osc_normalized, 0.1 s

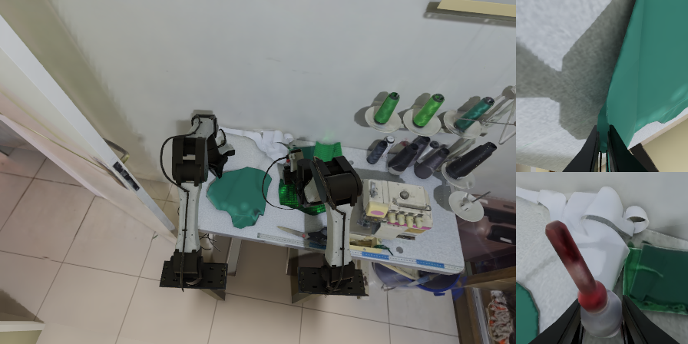R 450 -95 67, 81 28 -51, 32 -95 -1, 31. L 398 192 53, -38 -18 -91, -45 -82 35, 8. Camera -124 22 1047, 48 1 -88, 4 -100 1

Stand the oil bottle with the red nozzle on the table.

[-0.001, 0.000, -0.010, 0.000, 0.000, 0.000, 1.00, 0.000, 0.004, 0.000, 0.000, 0.000, 0.000, 1.00]
